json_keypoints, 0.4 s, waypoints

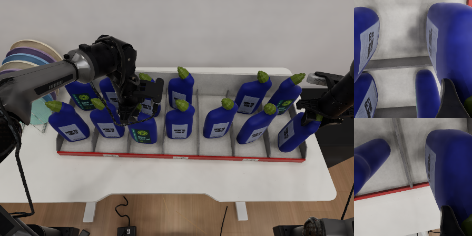R 291 -386 211, -1 1 -100, -22 -98 -1, 33. L 322 120 208, -2 1 -100, -100 9 2, 34. Camera 1 4 725, 51 -1 -86, -1 -100 1
{"right": {"points": [291.6, -387.1, 330.5, 296.5, -359.8, 210.8, 285.0, -412.0, 210.3]}, "left": {"points": [324.8, 119.0, 327.6, 295.7, 122.4, 208.2, 349.3, 117.7, 207.1]}}

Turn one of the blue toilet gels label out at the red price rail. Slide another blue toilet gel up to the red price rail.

{"right": {"points": [280.7, -377.0, 326.5, 291.5, -371.7, 206.7, 272.5, -377.9, 206.4]}, "left": {"points": [306.8, 119.5, 324.8, 293.7, 119.6, 205.1, 313.7, 118.9, 204.6]}}
